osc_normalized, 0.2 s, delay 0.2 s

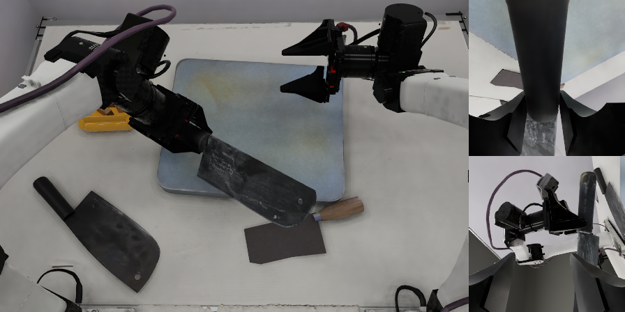R 413 -71 225, 11 99 -7, -40 -2 -92, 64. L 315 93 158, 15 -33 -93, 79 -52 32, 38. Camera 1 8 736, 43 3 -90, 1 -100 -3

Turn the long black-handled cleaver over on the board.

[0.000, 0.000, 0.000, 0.000, 0.000, 0.000, -0.38, 0.034, -0.056, 0.019, -0.073, -0.022, -0.065, 1.00]
